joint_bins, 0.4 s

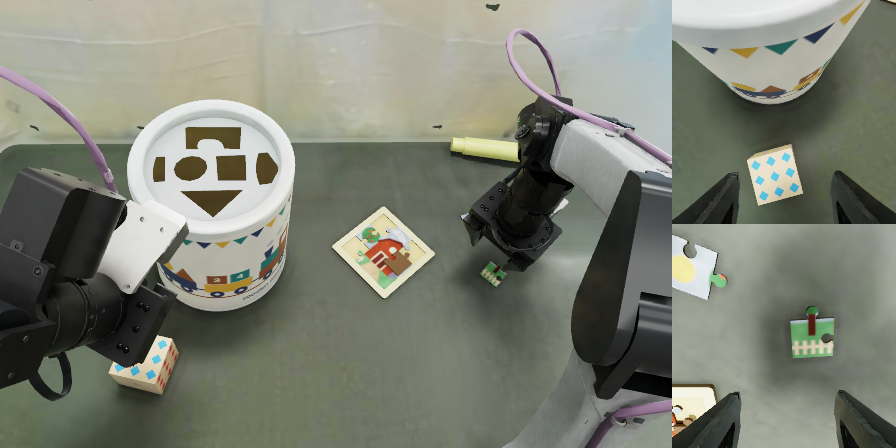R joints -13 110 75 -56 0 36, 336 -305 62, 0 0 -100, -75 -66 0, 48. L joints -26 55 51 -56 0 5, 217 126 195, 45 -22 -87, -49 -87 -4, 47. Camera -3 -3 713, 50 -11 -86, -5 -99 10

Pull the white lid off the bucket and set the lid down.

120 132 123 138 128 117 136 125 157 178 102 137 149 114
